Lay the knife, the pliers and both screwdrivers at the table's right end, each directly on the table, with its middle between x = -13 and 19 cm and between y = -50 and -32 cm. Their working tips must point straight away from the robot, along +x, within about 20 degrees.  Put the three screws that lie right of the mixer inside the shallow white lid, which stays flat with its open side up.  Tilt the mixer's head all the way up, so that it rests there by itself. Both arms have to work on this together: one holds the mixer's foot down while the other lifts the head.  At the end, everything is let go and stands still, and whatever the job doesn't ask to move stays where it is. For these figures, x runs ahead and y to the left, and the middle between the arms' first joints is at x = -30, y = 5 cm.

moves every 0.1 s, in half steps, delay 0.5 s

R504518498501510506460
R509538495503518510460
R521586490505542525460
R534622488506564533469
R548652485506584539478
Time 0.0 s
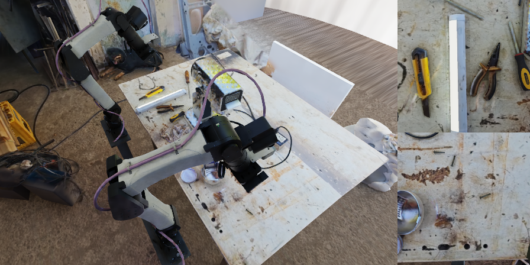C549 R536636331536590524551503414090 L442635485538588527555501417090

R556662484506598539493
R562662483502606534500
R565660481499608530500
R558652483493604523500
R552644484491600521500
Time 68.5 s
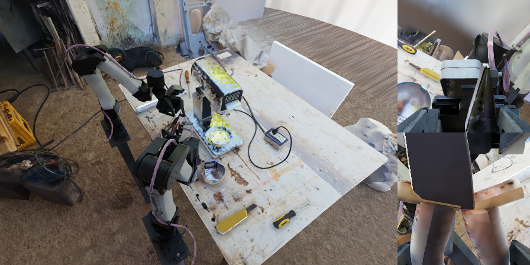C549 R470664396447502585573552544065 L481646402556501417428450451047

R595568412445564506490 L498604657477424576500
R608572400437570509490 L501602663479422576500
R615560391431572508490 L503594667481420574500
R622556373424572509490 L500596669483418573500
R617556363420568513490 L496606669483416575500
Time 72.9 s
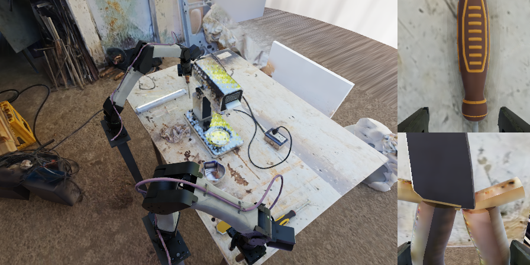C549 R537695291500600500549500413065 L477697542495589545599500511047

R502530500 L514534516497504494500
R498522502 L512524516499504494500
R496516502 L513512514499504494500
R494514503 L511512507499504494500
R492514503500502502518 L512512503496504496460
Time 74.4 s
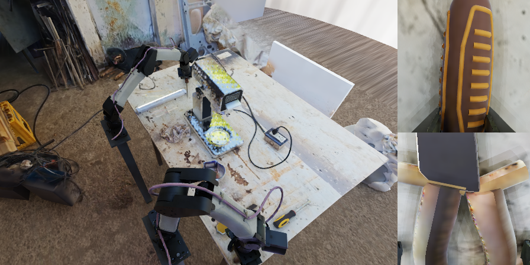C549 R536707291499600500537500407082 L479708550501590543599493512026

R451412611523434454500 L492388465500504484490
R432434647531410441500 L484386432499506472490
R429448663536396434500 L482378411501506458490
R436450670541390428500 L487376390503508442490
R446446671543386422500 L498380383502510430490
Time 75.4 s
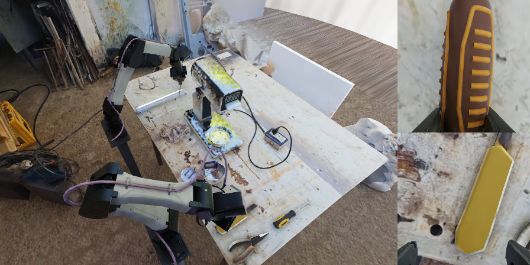C549 R519684322535588533584487447061 L469697525517595527598480509026

R451414657559400412500 L496396344489528420490
R457406648562408415500 L493400340487532424490
R457402640566414415500 L489402332486536428490
R458396634574418416500 L498408327484540432490
R454388632580418415500 L509414322483544436490
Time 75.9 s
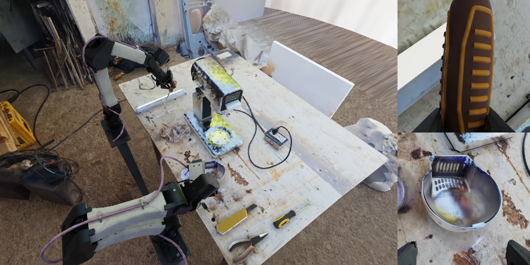C549 R505681353524558578589455506061 L461686493554583514583445506026

R454388615580426421500 L534428317478550443490
R457380606580432423500 L551436319476550447490
R473382573570452438500 L569438325472550450490
R483402542554468452500 L578434334470546450490
R488430517536482468500 L585424345466544450490
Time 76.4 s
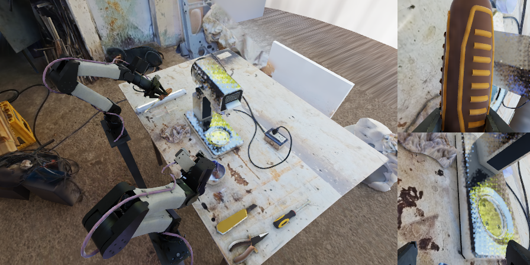C549 R495680378490534594560427533061 L456675460581558493558418501026

R491452509525488479500 L590414349462542447490
R495464509518492484500 L582404367462538447490
R497470510514494487500 L575386378460536443490
R497472508511496489500 L562372415468524444490
R499476508509498491500 L545372443474518447490
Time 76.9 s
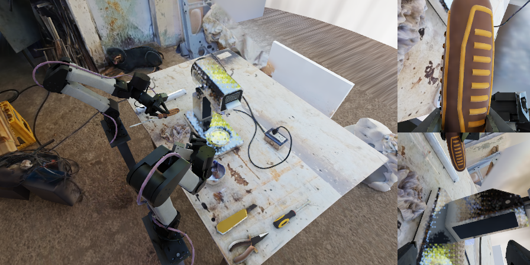C549 R490669391469512594530407521061 L465676422578540452546411499026

R500484504507498495500 L522386468483510454490
R500488502504500496500 L508412481488508464490
R500492500 L502430484491506473490
R500496500 L500438486493506475490
L499442488495506477490
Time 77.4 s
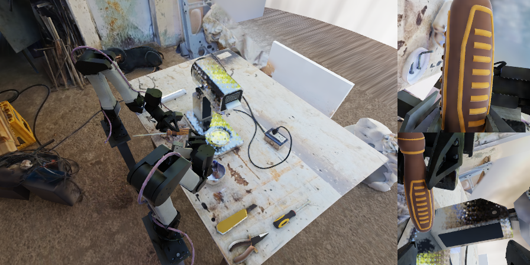C549 R490666391467509594525405518061 L476677402569525432541409508026

L499446488497506477490
L499450490496506481490
L501458492498504484490
L500466496497502488490
L500482498499500492490
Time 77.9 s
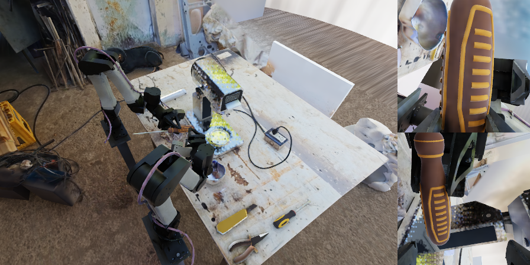C549 R489665392467507594523404515061 L478670400570515430532406512026

L500496500
hold
L500506502
L500506502
L500506502
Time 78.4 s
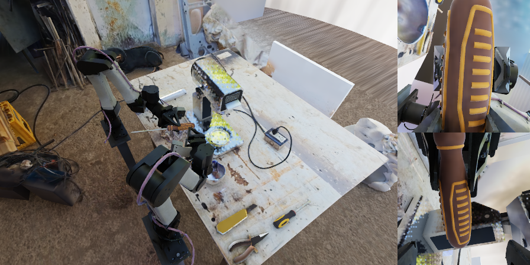C549 R489664392466507594523404515061 L478664399569507428524404513026

L500506502
L500506502
L500506502
L500506502
L500506502
R497502510 L500506502
R492504519 L500506502
R487504539 L500506500
R488506555 L500506500
R491506561 L500506500
R495504558 L498504500
R498502550502506500500 L498504500
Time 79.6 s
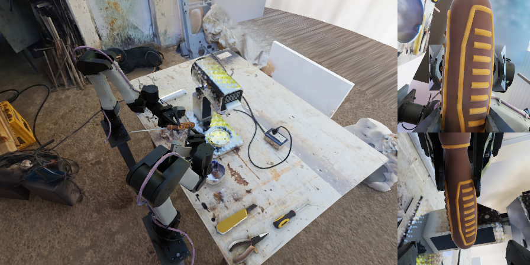C549 R488664393466507594523404515061 L478663399569507428523404513026

R501502544502506500500 L498506500
R504502533 L498504500
R506500521
R509500513
R507500509
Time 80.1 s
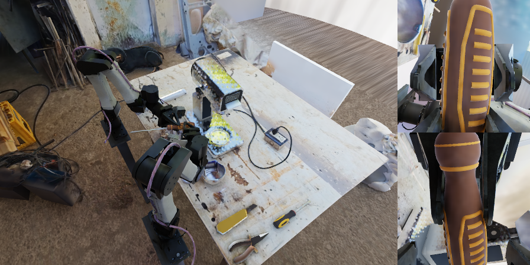C549 R484665402464508593523404517061 L478663399569507428523404513026

R505500509502502500460
R505500507502500500460
R503500506502500500460
R503496506504500500472
R504494504504500498472
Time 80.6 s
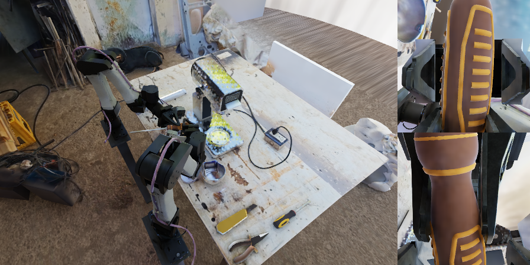C549 R483666406466508594523404517061 L478664399569507428524404513026

R504492504504500498472 L500496500
R504492504 L500494498500502498526
R504492502 L500494498500502498526
R504492496 L498494500500502498522
R503498488 L496494504
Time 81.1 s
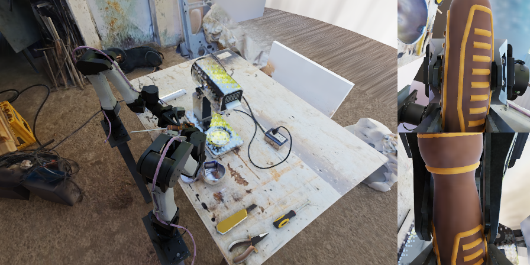C549 R483667406466509594523404517029 L478665399570508429525404514026

R511500457496504502490 L486496520504498496500
R518500430491508505490 L475502537508496497500
R526496396480520512490 L486526555533484496460
R522496382472526519490 L503552561553476494460
R516506381463532528490 L536582555585468496467
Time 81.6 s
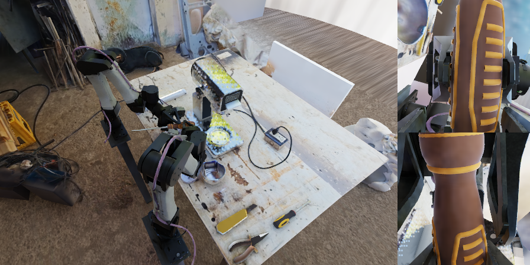C549 R484665407466507594523404515029 L478665399570508429525404513050

R515528385451540539490 L562608556609460497488
R517556387442546552490 L580612558629464501500
R522574384435550561490 L582610560642470505500
R525580374433554571490 L576614569649480513500
R526570366435558577490 L566616572652486522500
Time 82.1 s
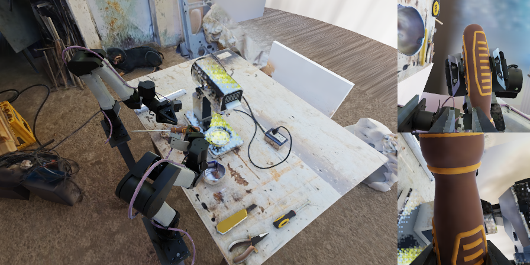C549 R490658393478507597526404513029 L476663405574511434514401499006

R519558355442560584490 L554612573650494528500
R512554348447560588490 L544604570645500533500
R514566359454558597490 L527584564617502532500
R510572376462554602490 L513566558593502529500
R524588412468550603490 L496546548560500523500
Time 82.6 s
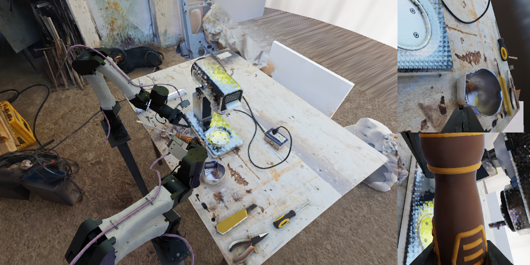C549 R499654369510528596555418518029 L494678412584546471512432428000

R544592437471550597490 L490536535536498518500
R568592452468556587490 L489528525520496514500
R593586448463568578490 L492524517515494512500
R607582446458576568490 L492522515511494509500
R617576443455580559490 L494522513509494509500
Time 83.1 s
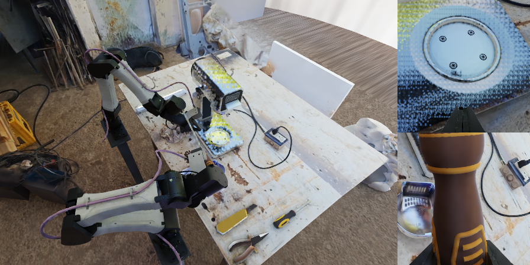C549 R514659341532562571591460494029 L502689419578562504512491401000

R619576443452582553490 L495520511505496509500
R615578443448582550490 L495514507503496506500
R599572443449576544490 L498504504
R585566443449572540490
R544548453458556533490
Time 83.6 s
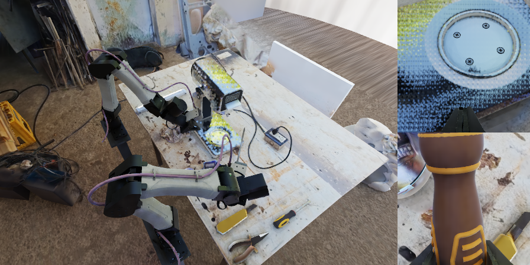C549 R533676334517587546593502463029 L501690421576564509512499401000

R508534463466540530490
R471516474479522526490
R458506483487510523490
R455504489493502521490
R457504491496498520490
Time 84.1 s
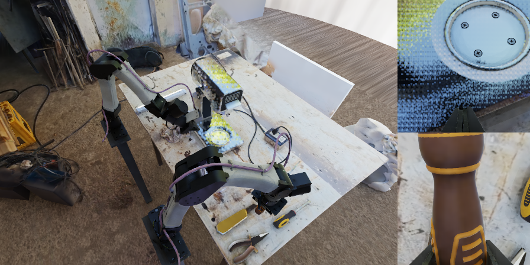C549 R566692325510599509560501420029 L501692422574566512514502401000

R461504493496496518490
R464504496496496516490
R470504497498496514490
R478504497499496510490
R486502498499498506490
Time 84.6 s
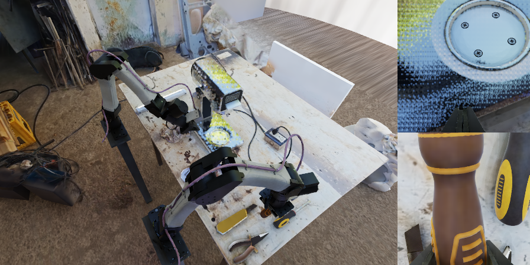C549 R567693322506600501551498414029 L501692422574566512514502401000

R494502499
hold
hold
hold
R500512502
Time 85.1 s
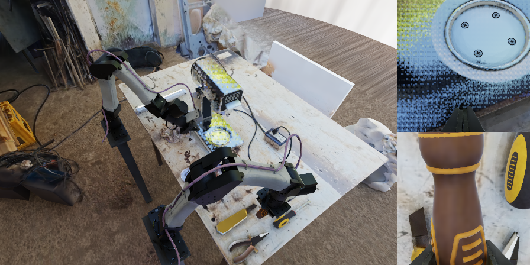C549 R563693321500600500552500414029 L501692422574566512514502401000

R500524502
R500544502
R500562502
R502564502
R508556501
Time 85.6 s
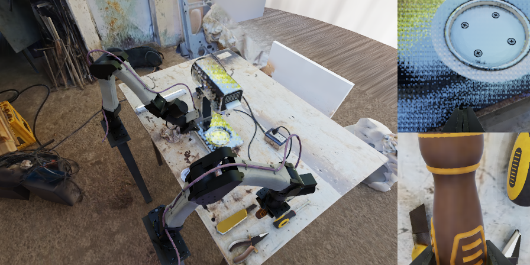C549 R563693321499600500552500415029 L500692422574567512514502401000

R512542501501500494490
R514534504501500492490
R510524503501500494490
R506516501
R504510500
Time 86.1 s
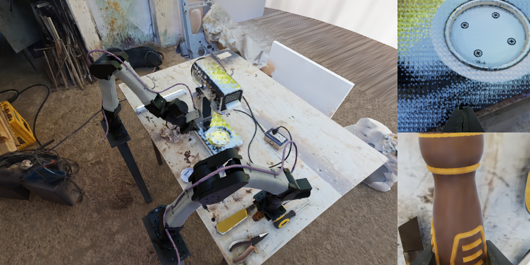C549 R561702321496600499552501415029 L500692422574566512514502401000

R502506500
R500506500500500498520
R498506500500500498520
R498506500500500500518
hold
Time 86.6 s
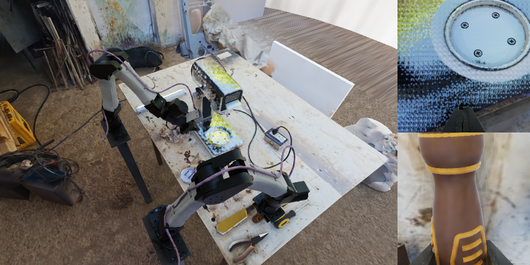C549 R562707322498600499553501415029 L500692422574566512514502401000

hold
hold
hold
hold
hold
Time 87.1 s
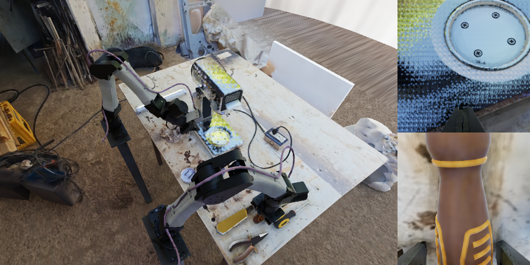C549 R562708322499600499553500415047 L500692422574567512514502401000

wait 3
R500494500
R500486500
R500464500
R500440500
R493410505500500496500
R485386510501498490500
R445382526500492480500
R413392538500488470500
R369418551500484464500
R356440560505484458500
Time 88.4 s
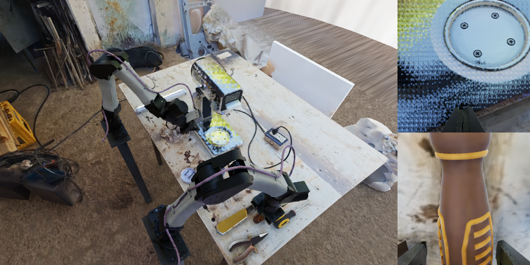C549 R562706322497600499553501415047 L501692422574566512514502401000

R362450564514486451500
R369450567522488448500
R377452572532492451500
R379458574539494456500
R384484583548498467468
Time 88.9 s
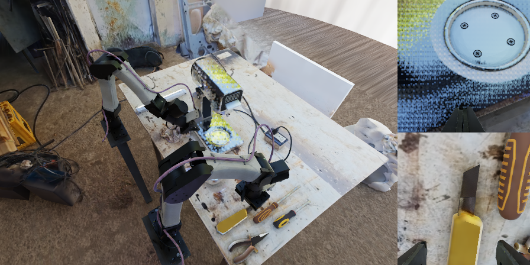C549 R543689329509600499562494422047 L501692422574566512514502401000

R389506592553502476468
R412530598554508484483
R433542609556512488500
R472542603552518490500
R498536600547520491500
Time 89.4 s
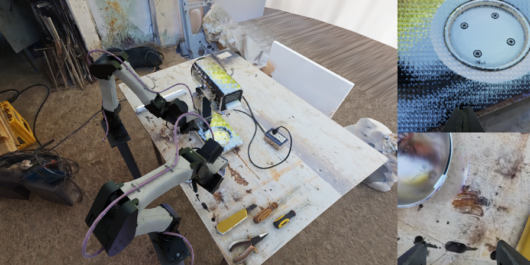C549 R507682345534592522577486438033 L501692422574566512514502401000

R514512584543520495500
R518490573539516494500
R515472558535512496500
R513474540527510495500
R511478525521508496500
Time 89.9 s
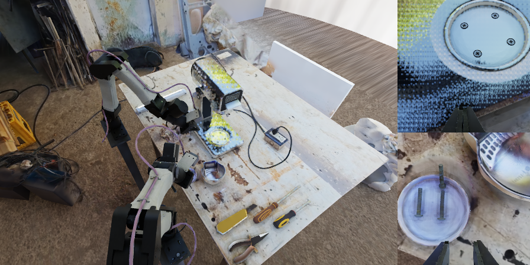C549 R490696357535586537582491443016 L501692422574566512514502401000

R512480520517508496500
R510484515512508497500
R511484513512506497500
R509486511510506497500
R507488509508504497500
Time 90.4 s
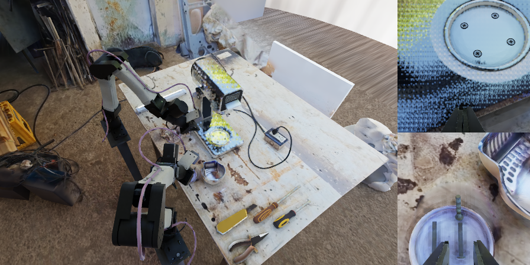C549 R491699365539581545578497438016 L501692422574566512514502401000

R504492504504504498500
R502494502
hold
hold
hold
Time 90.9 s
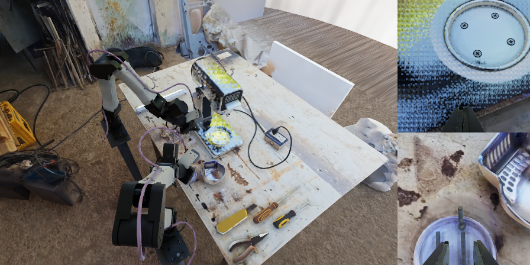C549 R492697367541578547577499436016 L501692422574566512514502401000

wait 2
R502504504
R505510509
R510518517
R515526526
R517526530
R514522534506496501500
R508514531508494501500
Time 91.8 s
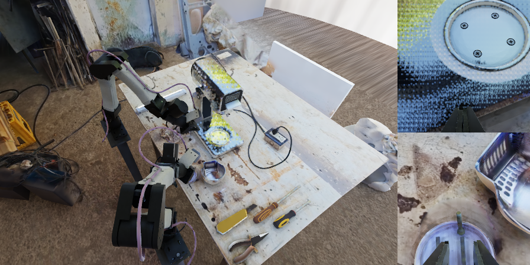C549 R492697367542578548576499435016 L501692422574566512514502401000

R505510527508494501500
R502508518506494503500
R501508512502494502500
R497508506500494502495
R498508504500496502495
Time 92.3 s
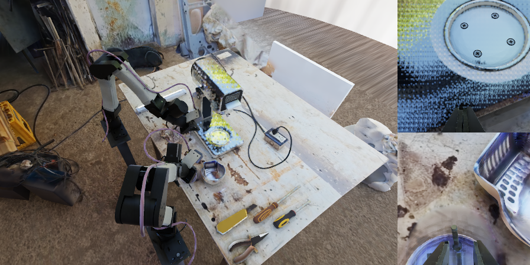C549 R495702370543578545575497434016 L501692422574566512514502401000

R498508504500496502495
R498508502500496502495
R498508500498496502495
R498506498498498502495
R498506498
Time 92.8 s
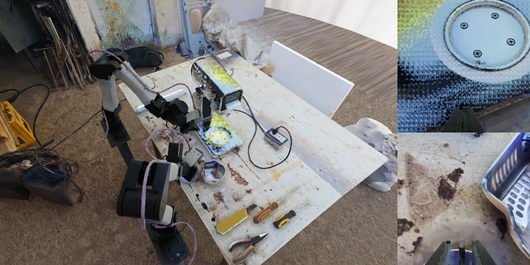C549 R496702372543577548576499434013 L501692422574566512514502401000

R498504498
R500504498
R500502498
R500500498500500500506
hold
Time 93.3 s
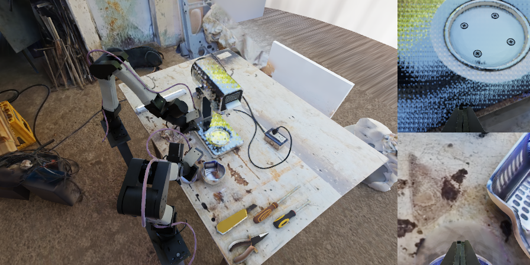C549 R495703373541577548577499436000 L501692422574566512514502401000

hold
hold
hold
hold
R500498500500500500517
R500498500500500500517
R500498500500500500511
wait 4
